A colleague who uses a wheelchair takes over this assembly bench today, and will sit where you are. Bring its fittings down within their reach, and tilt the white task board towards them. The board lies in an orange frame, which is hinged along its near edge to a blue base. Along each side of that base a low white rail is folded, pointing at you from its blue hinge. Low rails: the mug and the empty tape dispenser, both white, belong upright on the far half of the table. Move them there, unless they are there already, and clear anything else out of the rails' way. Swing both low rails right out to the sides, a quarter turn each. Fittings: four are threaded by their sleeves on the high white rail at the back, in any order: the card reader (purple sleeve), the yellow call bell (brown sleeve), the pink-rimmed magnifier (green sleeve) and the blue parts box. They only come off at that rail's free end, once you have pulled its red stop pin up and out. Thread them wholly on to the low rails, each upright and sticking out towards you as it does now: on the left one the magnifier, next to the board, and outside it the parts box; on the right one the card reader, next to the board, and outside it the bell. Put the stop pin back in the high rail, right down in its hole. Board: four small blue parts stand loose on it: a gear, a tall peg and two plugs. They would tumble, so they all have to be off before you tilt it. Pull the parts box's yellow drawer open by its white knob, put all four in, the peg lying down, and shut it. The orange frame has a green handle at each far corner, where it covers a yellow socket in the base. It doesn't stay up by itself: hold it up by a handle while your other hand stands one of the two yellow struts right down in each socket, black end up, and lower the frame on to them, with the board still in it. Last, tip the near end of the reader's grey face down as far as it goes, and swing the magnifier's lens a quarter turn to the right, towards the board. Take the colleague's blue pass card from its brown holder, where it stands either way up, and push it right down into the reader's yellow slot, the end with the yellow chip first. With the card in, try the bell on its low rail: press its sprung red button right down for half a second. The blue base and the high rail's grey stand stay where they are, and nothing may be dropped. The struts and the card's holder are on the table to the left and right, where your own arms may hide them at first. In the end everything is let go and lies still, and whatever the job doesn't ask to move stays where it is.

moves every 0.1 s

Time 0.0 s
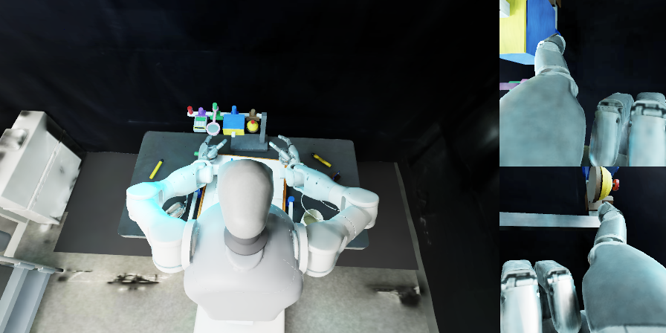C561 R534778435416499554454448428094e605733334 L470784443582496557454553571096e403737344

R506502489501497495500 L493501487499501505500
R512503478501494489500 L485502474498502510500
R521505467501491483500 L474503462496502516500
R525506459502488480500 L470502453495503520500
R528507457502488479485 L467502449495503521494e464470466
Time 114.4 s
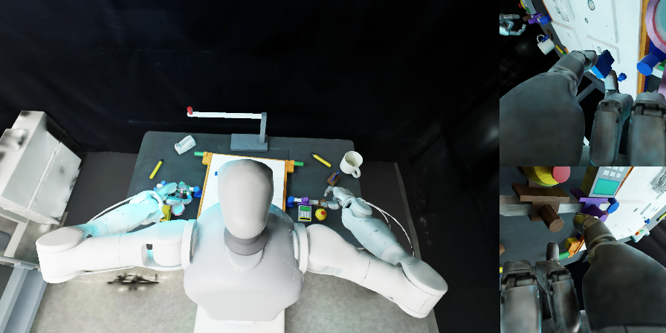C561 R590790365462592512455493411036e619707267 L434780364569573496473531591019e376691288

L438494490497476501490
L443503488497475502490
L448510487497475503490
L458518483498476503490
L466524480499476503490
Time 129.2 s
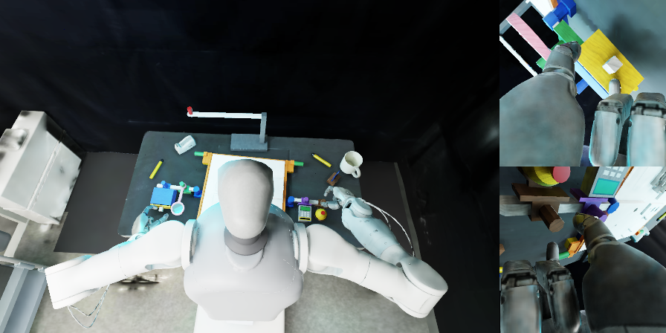C561 R590790365462592512455493411036e619707267 L402800354551563559418514556057e378705274

L501499504
L501499503
L501499502
Le502501496
Le502501496
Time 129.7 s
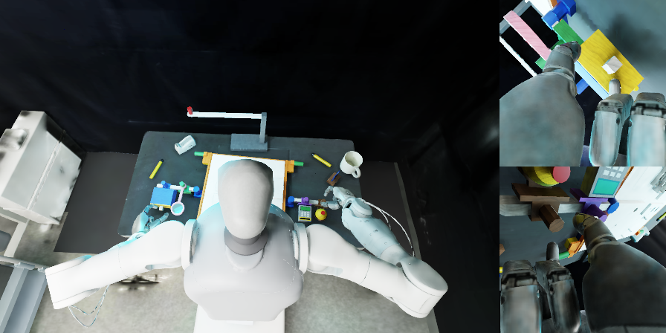C561 R590790365462592512455493411036e620707267 L403800355551563559418514555057e378705273

hold
hold
hold
R501497515497499497500 L500487496500502501500
R502493529494499494500 L499475493500503502500
R504500545491499489500 L498470513499510506500
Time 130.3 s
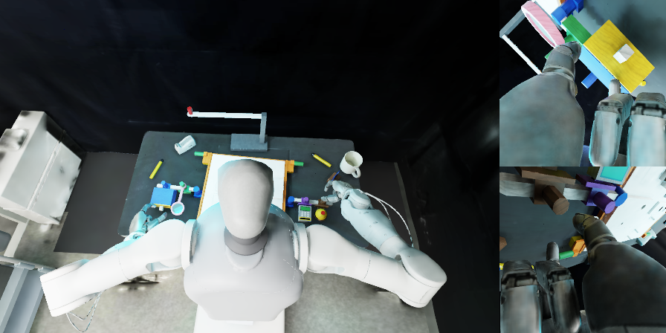C561 R591789373468595505455490411036e621708277 L402793355552565556421512560057e379701271

R506510555489498486500 L498468537498517509500
R506516558490496485500 L508472550497520511500
R508521557490496484500 L517477554496521513500e489495531
R508521557490497482493 L523487557495522512493e486504543
R507520558490498481493 L525497558495522511493
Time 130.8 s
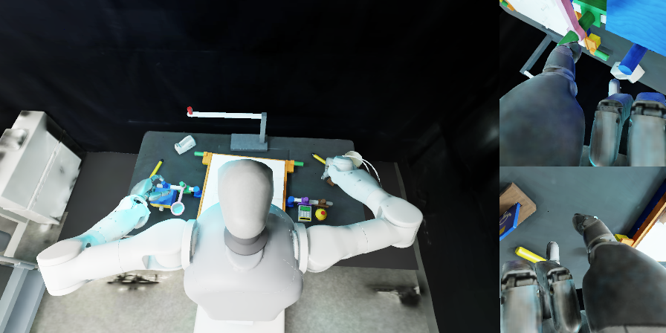C561 R598798403498599484454485412033e619711317 L410782382553579531446502584055e376698286

R506520555490500479500 L524506559495521511493
R505520552491501478500 L524512559495521511500
R503519546492503478500 L524518558495520510500
R502518541493505478500 L524521556495519509500
R499514530495504482500 L525523555496519509500
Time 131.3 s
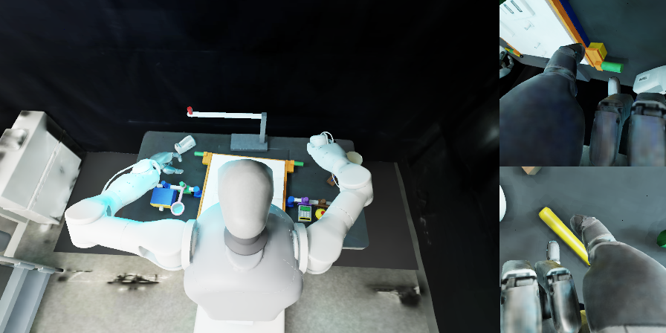C561 R603808428534588467444490418031e595718350 L421791412542590506479503598049e379709319

R497509521497503486500 L526524555496519509500
R499505511498502493500 L526524553496519509500
R497502503 L527523552496518509500
L522518542496515507500
Re498494503 L519513533497512505500
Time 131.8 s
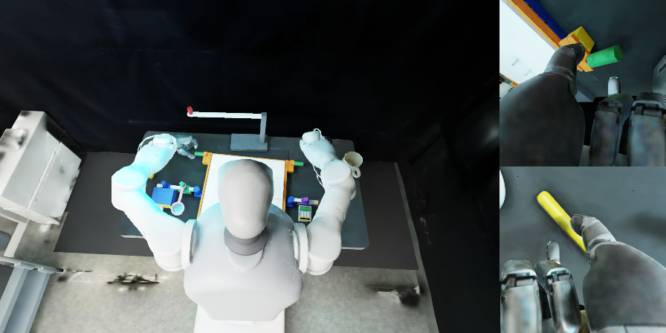C561 R603810431541584463441493420031e584723356 L433802437527596490508508599049e399718349

Re498494503 L510508516498506503500
R500498501 L506503503
hold
hold
hold
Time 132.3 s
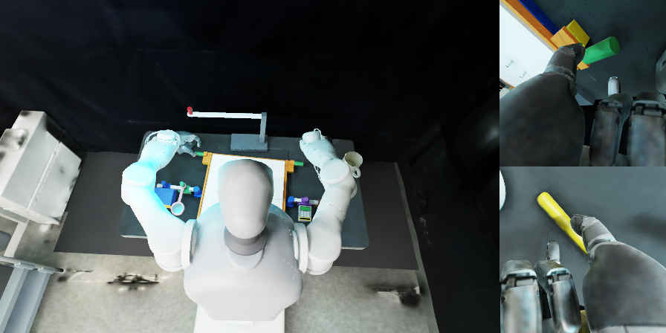C561 R603810431541584463441493419031e584722356 L434803440525596488512509599049e405720353

hold
hold
hold
hold
R497507502 L502507499
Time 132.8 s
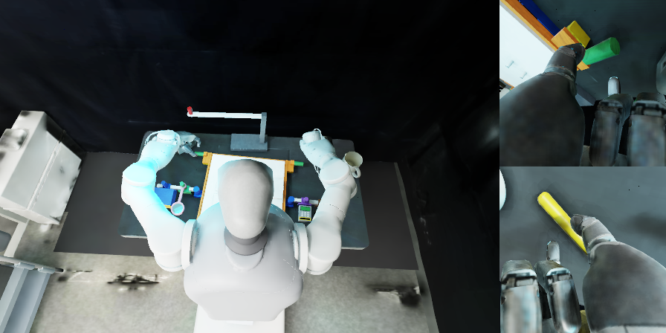C561 R603810432541584463441493419031e583722357 L435804440525596488512510599049e405720353

R494513504 L505514498
R493514503500500500495 L506515498
R495511503500500500495 L504512499
R497509503 L503509500501501500481
R497507502 L503507500501501500481
